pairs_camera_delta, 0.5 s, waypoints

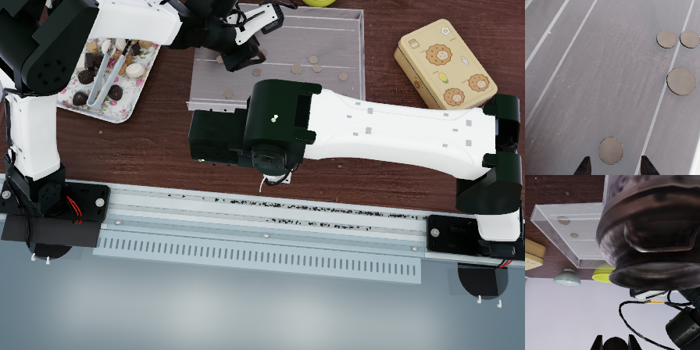R 40 -109 676, 14 -45 88, -99 -13 9, 17. L -11 -258 915, 59 3 81, 35 89 -28, 35. Camera 817, 2 -30 -95

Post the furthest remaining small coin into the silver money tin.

R: position x=-29 y=+9 z=+9 rotation rx=+0.8 ry=-3.8 rz=-0.7 grip=-5 | L: position x=+9 y=-12 z=-2 rotation rx=+1.8 ry=+3.8 rz=-0.7
